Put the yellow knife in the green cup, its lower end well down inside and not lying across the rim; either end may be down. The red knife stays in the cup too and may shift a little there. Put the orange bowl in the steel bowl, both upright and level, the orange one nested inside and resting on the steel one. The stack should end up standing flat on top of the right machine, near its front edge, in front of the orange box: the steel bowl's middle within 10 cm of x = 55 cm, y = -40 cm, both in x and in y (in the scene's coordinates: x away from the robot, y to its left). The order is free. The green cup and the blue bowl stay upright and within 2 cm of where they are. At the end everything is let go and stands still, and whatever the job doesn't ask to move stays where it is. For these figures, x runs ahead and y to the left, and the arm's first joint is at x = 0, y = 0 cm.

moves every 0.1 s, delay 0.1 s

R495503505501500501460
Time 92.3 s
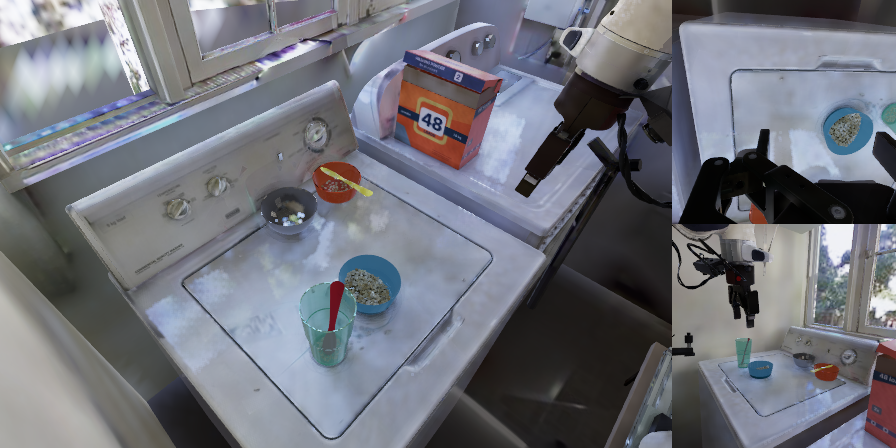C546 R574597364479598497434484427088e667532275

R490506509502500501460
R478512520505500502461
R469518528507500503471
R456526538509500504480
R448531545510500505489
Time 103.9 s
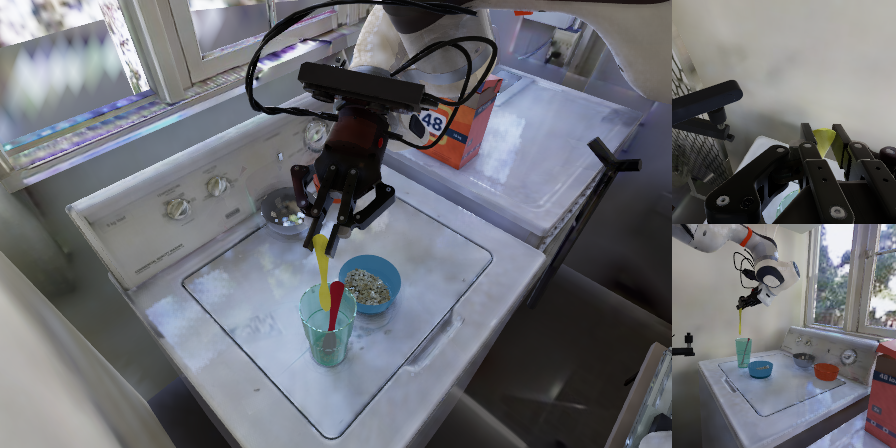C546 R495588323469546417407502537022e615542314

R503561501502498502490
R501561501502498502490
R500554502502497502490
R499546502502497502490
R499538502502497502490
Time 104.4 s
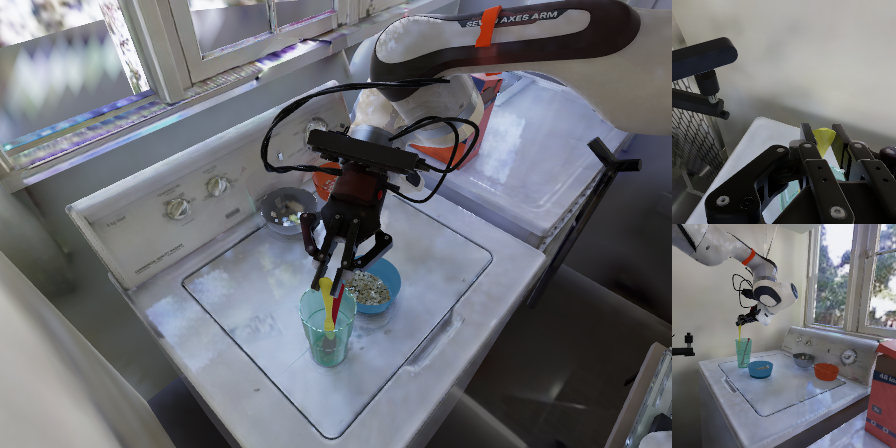C546 R496608323468546417407503537022e614543314

R498533502502498502490
R498529502502498502490
R498528502502498502490
R498520502502497502490
R497514502502497502490
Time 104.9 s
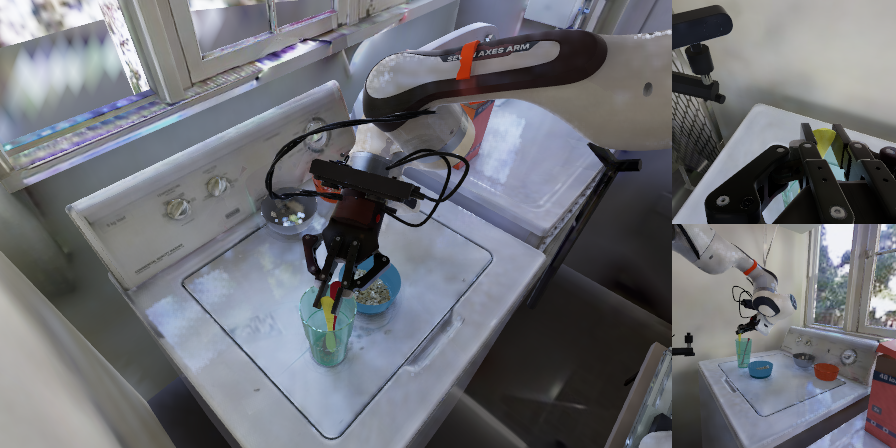C546 R497618323468546417407503537022e612544316

R497509502502497502517
R497507503502497502517
R497506503502497502517
R497506503502497502509
R497506503502497502500
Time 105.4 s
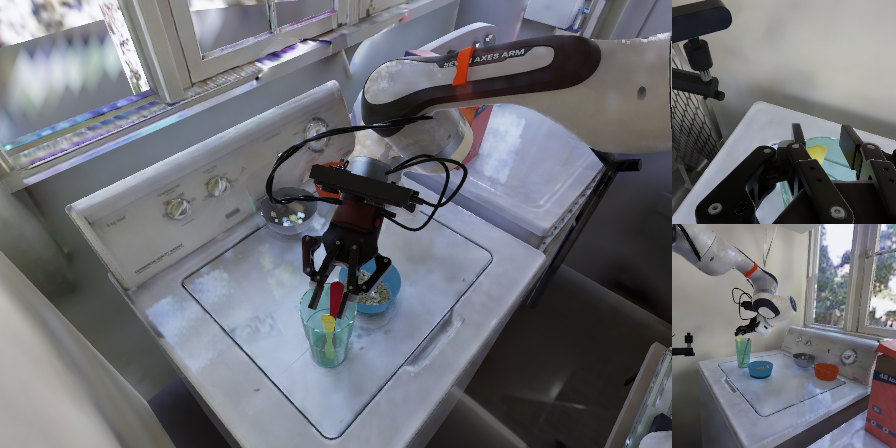C546 R497619322468546417407503537038e611545316

R497506503502497502500
R497506503502498502500
R497505503
R498503503
R499501502
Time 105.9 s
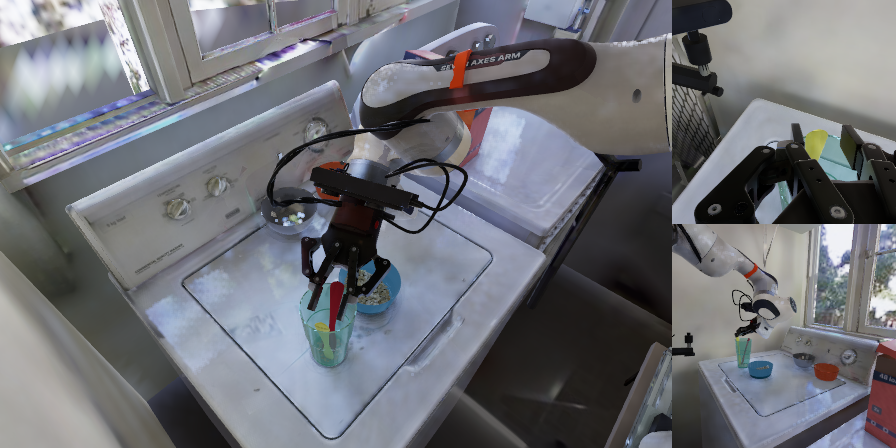C546 R496621323468547417407501536039e611545316

R499500502
R499500502
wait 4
R501493504
R502485507
R506472520502500499500
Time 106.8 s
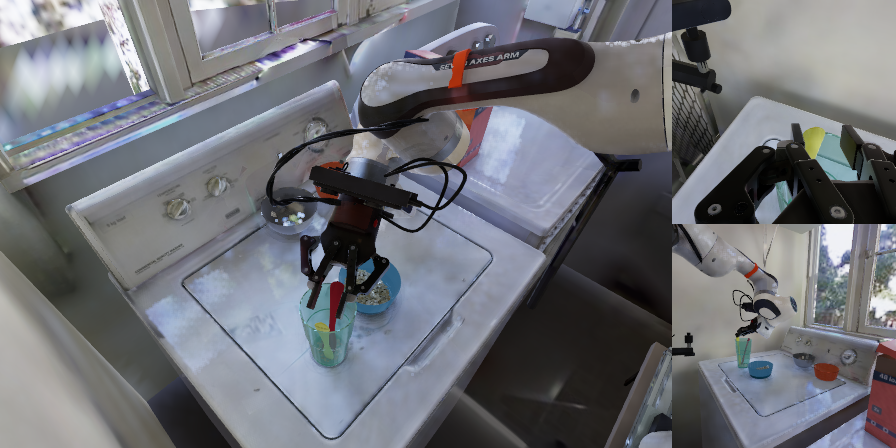C546 R496620324468548418407499536039e611545316

R511461530504501497500
R516468553512505494500
R519477571520508491500
R521489582526510489500
R519497587529512488500
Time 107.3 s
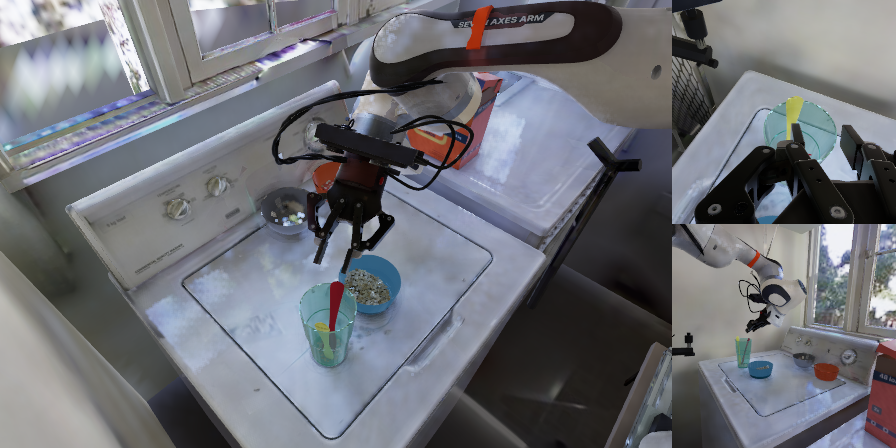C546 R499614341468562428408497538039e612545317

R517505587529513489500
R516510585528513490500
R515516584527512490500
R514521583525511491500
R512527583524511491500
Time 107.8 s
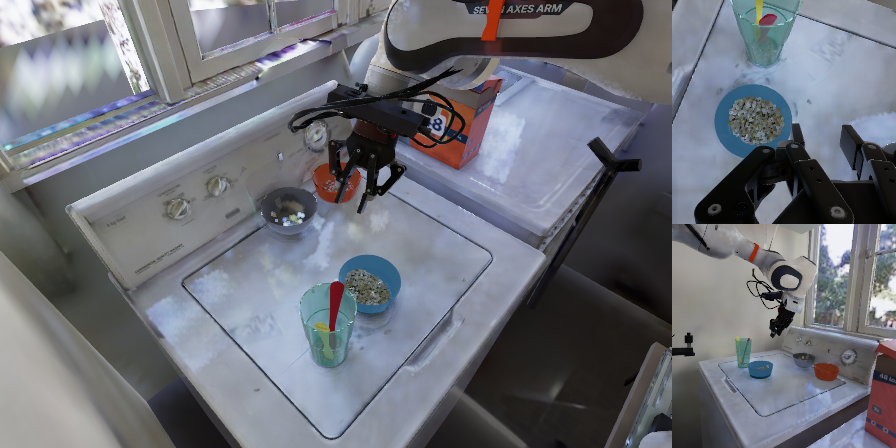C546 R507617376470588463413490548039e613545318

R512532583523511492500
R512535583522511492500
R512536582521510492500
R510533575519509493500
R509530568517509494500
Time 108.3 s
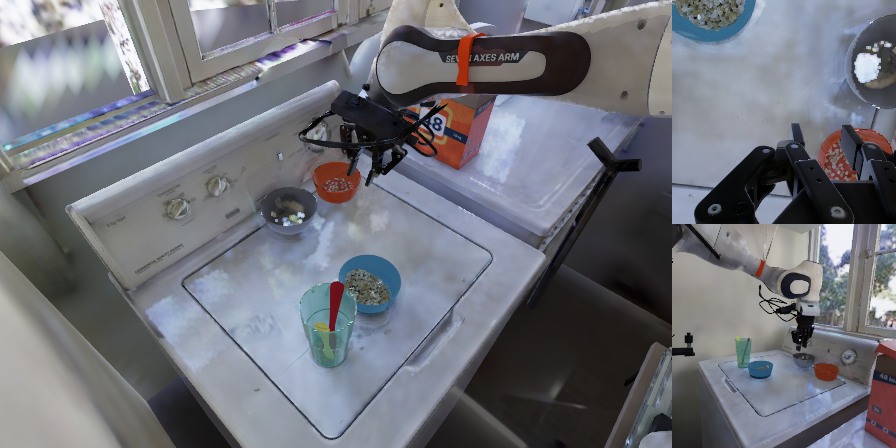C546 R513628408477597495417483553039e609549322

R506523552513507496500
R504517540510506497500
R501509523505505498500
R500503512502504499500
R499500505501504500500
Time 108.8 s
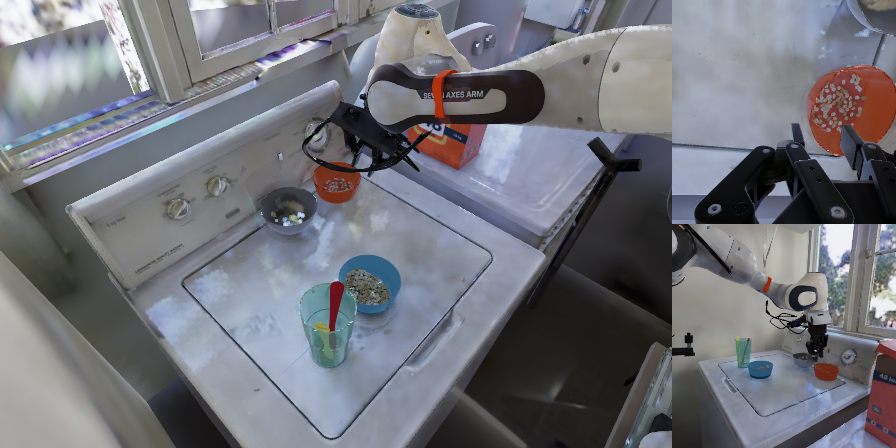C546 R516637425483598511418479554039e604555326

R500499503500504500500
R501500502500504500500
R502501501499503500500
R502501501499503500500
R502501501499503500500
R502501501499503500500
R502502501499503500500
R503502501499503500500
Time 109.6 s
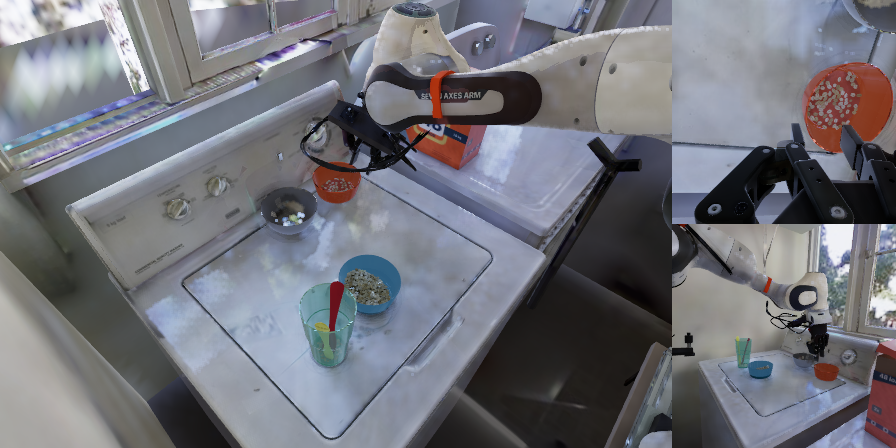C546 R515636426483598513418479554039e604556326

R502502501
R502501501
R502501500
R502501500
R502501500
R502501500
R502501500
R502501500
hold
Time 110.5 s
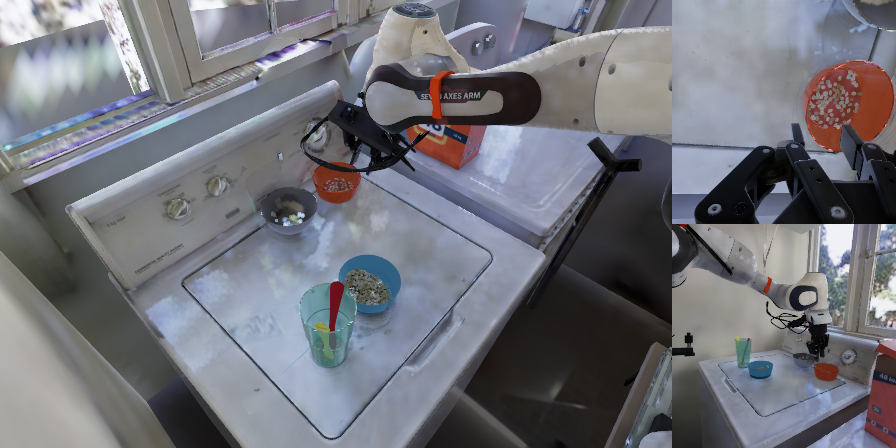C546 R515636426483598513419479555039e603556326

hold
hold
hold
R500506501
R499513501
R497523503
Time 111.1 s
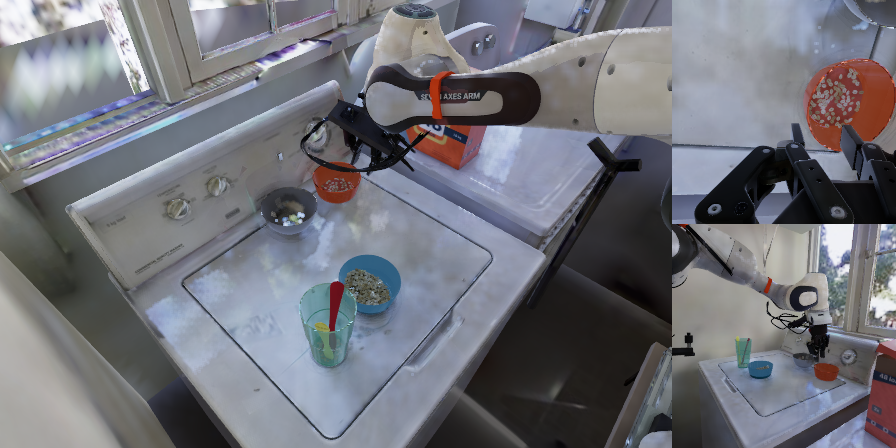C546 R516637426483598513420479556039e603557327

R494531504
R492532505
R491530504
R490525503
R490520503500500503500
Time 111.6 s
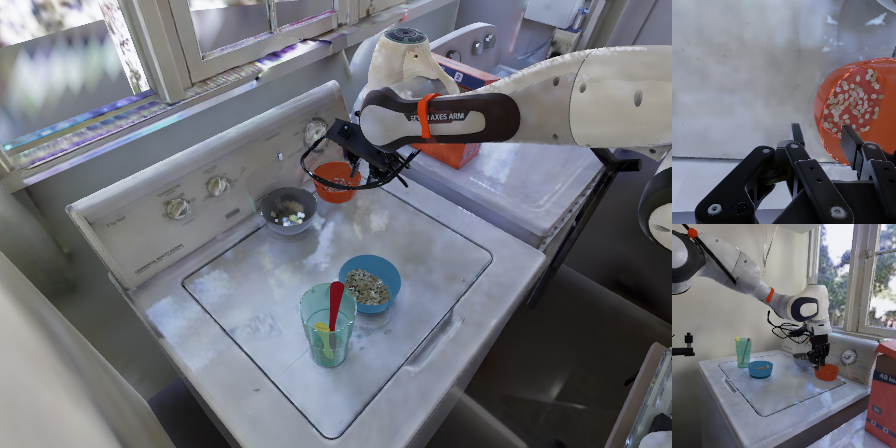C546 R516648428486598513420481556039e601560328

R490511502500500504500
R491505501499500504500
R492500500499500504500
R492498499499500504500
R492498499499500504500
